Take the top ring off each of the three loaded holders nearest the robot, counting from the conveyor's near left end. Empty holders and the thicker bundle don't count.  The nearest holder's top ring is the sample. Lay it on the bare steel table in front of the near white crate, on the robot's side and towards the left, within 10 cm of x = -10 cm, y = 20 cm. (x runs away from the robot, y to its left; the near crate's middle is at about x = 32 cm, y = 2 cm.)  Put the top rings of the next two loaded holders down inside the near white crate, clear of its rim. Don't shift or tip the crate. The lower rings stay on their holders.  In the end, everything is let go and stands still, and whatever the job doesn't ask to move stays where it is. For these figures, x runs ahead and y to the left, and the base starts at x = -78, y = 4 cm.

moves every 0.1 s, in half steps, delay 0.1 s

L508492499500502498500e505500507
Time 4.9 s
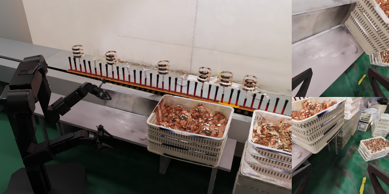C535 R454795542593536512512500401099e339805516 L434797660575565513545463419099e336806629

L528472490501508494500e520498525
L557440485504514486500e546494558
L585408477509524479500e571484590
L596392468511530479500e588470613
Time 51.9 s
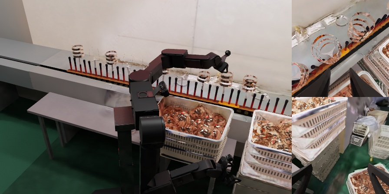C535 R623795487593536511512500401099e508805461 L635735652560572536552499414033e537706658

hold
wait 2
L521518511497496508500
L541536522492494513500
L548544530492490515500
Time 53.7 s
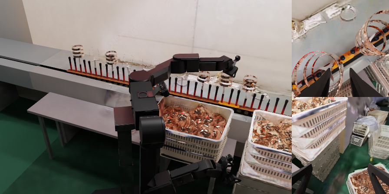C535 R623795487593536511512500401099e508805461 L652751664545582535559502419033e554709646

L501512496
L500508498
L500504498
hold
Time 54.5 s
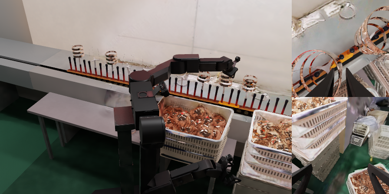C535 R623795487593536511512500401099e508805461 L652752663545583533559500419013e554710646

hold
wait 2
L500494502
L500488500
L500468500
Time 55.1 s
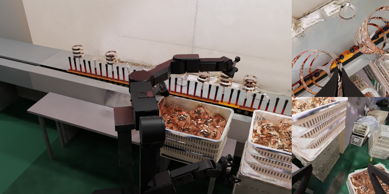C535 R623795487593536511512500401099e508805461 L652753663545583533559500419005e554709646

L500454500
L504432503
L503422505
L504448503
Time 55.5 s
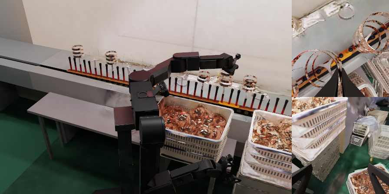C535 R623795487593536511512500401099e508805461 L651745663544584531559499419005e554706646

L504476501
L500496500
hold
L500496502
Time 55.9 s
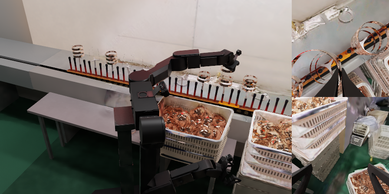C535 R623795487593536511512500401099e508805461 L652740663546583532559498419005e554703646

hold
hold
hold
hold
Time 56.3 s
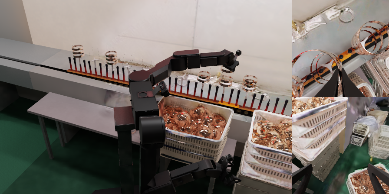C535 R623795487593536511512500401099e508805461 L652741663545583533559500419005e553703646

L482500475500510500496
L465502450500520500496
L457502439500526500496
L450506446500524500496
L448510442500526500496
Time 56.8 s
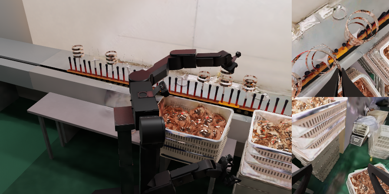C535 R623795487593536511512500401099e508805461 L647740654549583528549500413005e549704650

L451510438500526500496
L450508440498524500496
L451508438496526499496
L450508442496524499496
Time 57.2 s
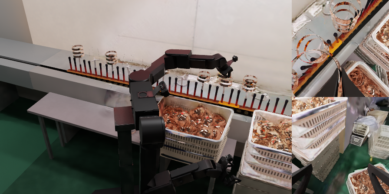C535 R623795487593536511512500401099e508805461 L639741642553582521534502406005e542705655

L450514444498524500496
L450518440498526500496
L452520442498526500496
L452522446498522500496
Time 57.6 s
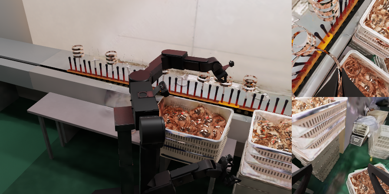C535 R623795487593536511512500401099e508805461 L631745631555583511518502402005e536707659

L452524446498522500496
L452528446498522500496
L453532448496520499496
L453536450496518501496
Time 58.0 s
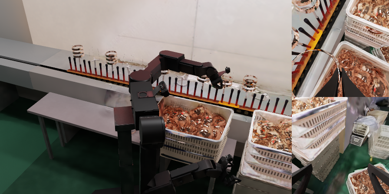C535 R623795487593536511512500401099e508805461 L623750620557582503503502400005e533710661

L455538453498516502496
L456542455498516500496
L456548457498518500496
L455552461499516504496
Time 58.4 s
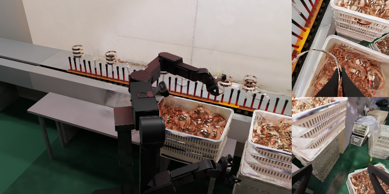C535 R623795487593536511512500401099e508805461 L617757610557582495491501400005e532714661

L457554463499516504496
L460552459500518500496
L459556463502516502496
L457556463499516504496
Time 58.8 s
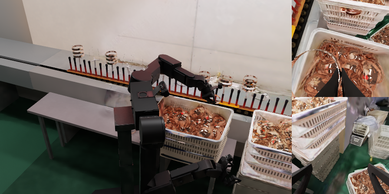C535 R623795487593536511512500401099e508805461 L610767602556582489480501402005e531718662

L460554459500518502496
L460554459500516502496
L461560462499518504496
L463562462500520502496
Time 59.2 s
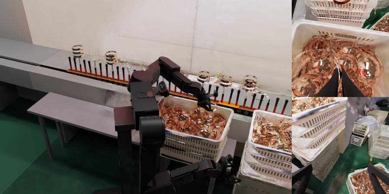C535 R623795487593536511512500401099e508805461 L604777595555582484469502405005e532722661

L467562465499516504496
L469566465497514504496
L475568468498512502496
L473574476499508504496
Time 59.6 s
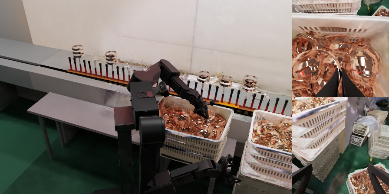C535 R623795487593536511512500401099e508805461 L599789589553582478459502409005e533728660

L482576483
L488578488
L489576492
L492576497
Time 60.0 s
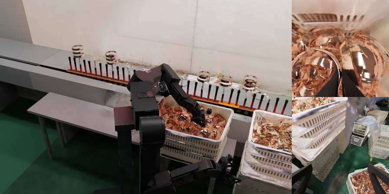C535 R623795487593536511512500401099e508805461 L596802585552582475455501411005e535735657

L498570502
L497562504
L497552506
L497532504
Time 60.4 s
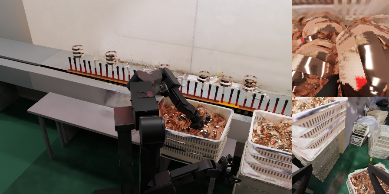C535 R623795487593536511512500401099e508805461 L596814584552582476456501410005e537741655

L499526504
L500524502
L498528502
L496526501
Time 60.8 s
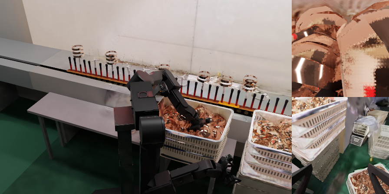C535 R623795487593536511512500401099e508805461 L596819585552582476456501410005e537743654

L498522500
L498520502
L496520501
L496520501
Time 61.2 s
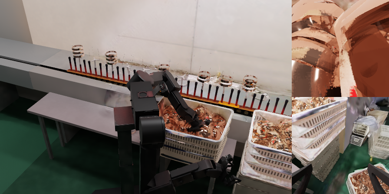C535 R623795487593536511512500401099e508805461 L596822585551582476456501410005e538745653

L496516499
L496510499
L498506500
L498504500500500500530
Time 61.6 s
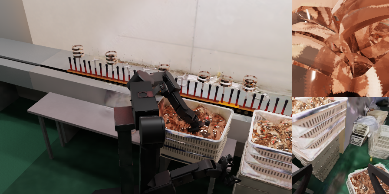C535 R623795487593536511512500401099e508805461 L596824585551583476456501410005e538746653

L498504502500500500530
L496504499500500502523
L498504500500500502505
hold
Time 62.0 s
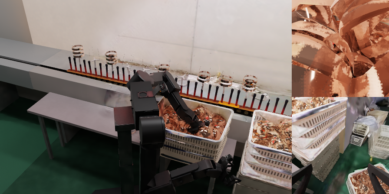C535 R623795487593536511512500401099e508805461 L596824585551582476456501410033e538746653

hold
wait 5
L498454502
L498410502
L501368496497502495500
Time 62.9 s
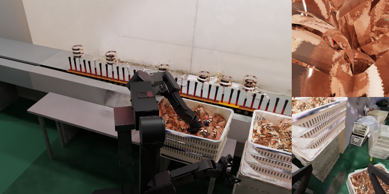C535 R623795487593536511512500401099e508805461 L594823584548585477456501410033e537744653

L509354507497500491500
L501360506497500491500
L498364502497500493500
L498364502497500493500
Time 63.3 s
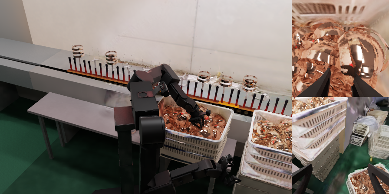C535 R623795487593536511512500401099e508805461 L593800585548585477456500410033e535733658

L501362504497500491500
L499364506499500492500
L499364506500500490500
L500410502497502491500
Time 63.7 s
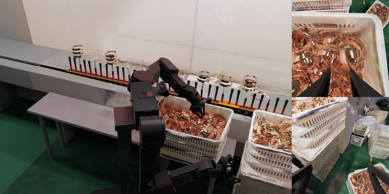C535 R623795487593536511512500401099e508805461 L592777585548585477456500410033e532723661

L501456504499500492500
L497490508
L495492503
L497490504
